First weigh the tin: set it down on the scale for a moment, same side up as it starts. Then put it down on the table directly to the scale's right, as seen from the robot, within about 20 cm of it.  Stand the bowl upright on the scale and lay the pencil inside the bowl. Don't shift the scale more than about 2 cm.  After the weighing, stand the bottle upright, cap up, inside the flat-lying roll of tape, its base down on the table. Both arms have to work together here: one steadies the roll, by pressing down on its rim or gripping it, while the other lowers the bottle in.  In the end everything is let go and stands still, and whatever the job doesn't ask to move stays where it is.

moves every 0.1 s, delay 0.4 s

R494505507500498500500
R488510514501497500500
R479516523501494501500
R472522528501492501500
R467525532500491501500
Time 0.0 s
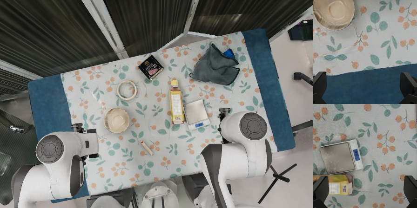C585 R564756251500600498508498400085e573671135 L437758239500600499510499401085e449671122

R466526534499491501500
R465526535499491502500
R466526536499491502500
R466526536499491502500
R466526536500491502500
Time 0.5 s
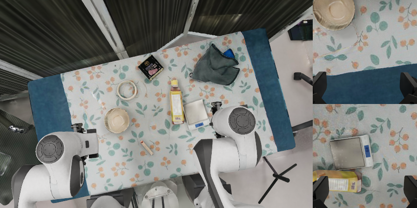C585 R558761259501600502515502401085e573668142 L437758239500600499510499401085e449671122

R465526536500491502500
R465526535500491503500
R465526535500491503500
R465526535500491502500
R465526536500491502500
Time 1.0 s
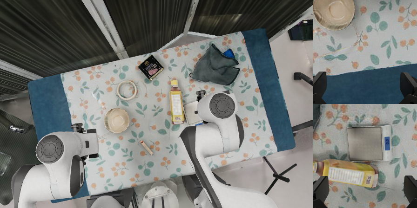C585 R548769271501600503525503403085e571664159 L437758239500600499510499401085e449671122

R465527536500491502500
R466527536500491502500
R466528536500491502500
R466528537500491502500
R466528537500491502500
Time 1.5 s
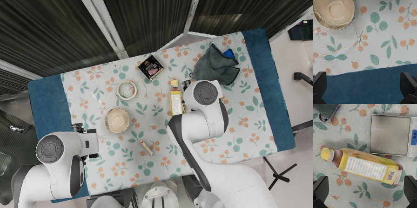C585 R537777282499600506534506406085e567664176 L437758239500600499510499401085e449671122

R466528537500491501500
R466528537500491501500
R466528537501491501500
R467528538501490501500
R468529538501490500500
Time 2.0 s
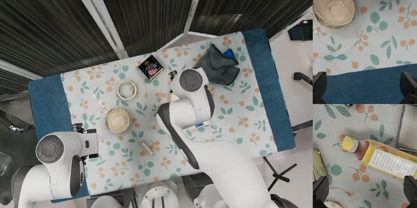C585 R526786294497600507544508410085e563667192 L437758239500600499510499401085e449671122

R468529538501490500500
R467529539502490500500
R468528537502491500500
R476523529501493500500
R479521526501494500500
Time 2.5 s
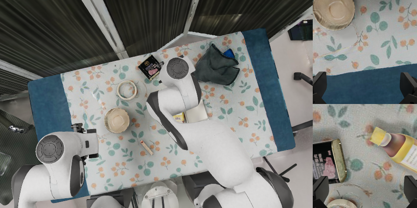C585 R515794306494600507552509415085e558673206 L437758239500600499510499401085e449671122

R482518523501494500500
R483516521501494500500
R484514519501494500500
R487512515501495500500
R489511513501496499500
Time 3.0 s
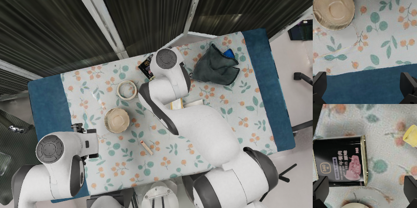C585 R506801315493599508559511420085e553680217 L437758239500600499510499401085e449671122

R490510511501496499500
R490510510501497499500
R491510510500497500500
R491511510500497500500
R492510509500497500500
